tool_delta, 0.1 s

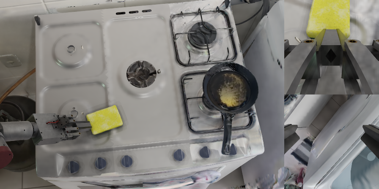R 487 1017 366, -3 96 29, 69 -19 70, 82. L -182 1102 319, 59 76 27, 43 -2 -90, 0. Camera 1147, 0 93 36, 100 0 0

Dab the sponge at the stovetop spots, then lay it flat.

R500500500500500500500 L505500499499501502540
